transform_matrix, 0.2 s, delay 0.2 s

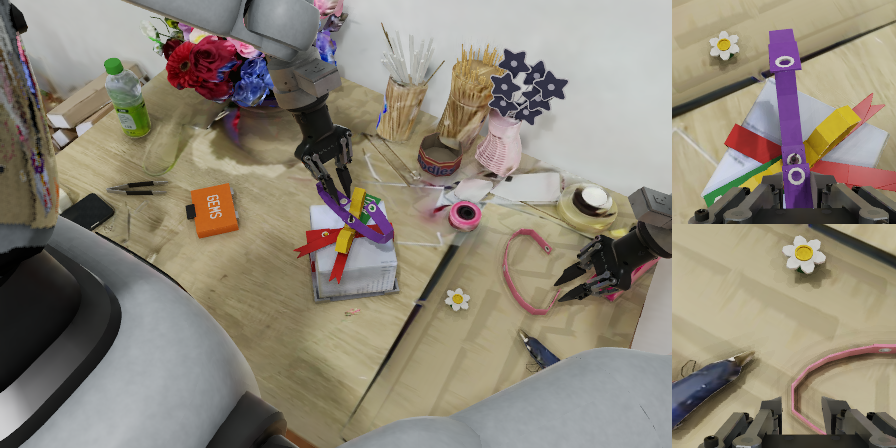R 544 -327 80, -22 38 -90, 87 49 -1, 28. L 452 47 184, -9 -41 -91, -92 39 -8, 20. Camera -14 -225 848, 50 31 -81, 52 -85 0
right matrix: -0.436 0.872 -0.223 0.544 0.783 0.490 0.383 -0.327 0.443 -0.007 -0.896 0.080; gripper: 0.028
left matrix: -0.385 -0.918 -0.089 0.452 -0.828 0.387 -0.406 0.047 0.407 -0.082 -0.910 0.184; gripper: 0.020

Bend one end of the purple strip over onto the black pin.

right matrix: -0.436 0.872 -0.223 0.544 0.783 0.490 0.384 -0.328 0.444 -0.007 -0.896 0.080
left matrix: -0.373 -0.922 -0.108 0.455 -0.843 0.385 -0.375 0.044 0.387 -0.048 -0.921 0.178; gripper: 0.013
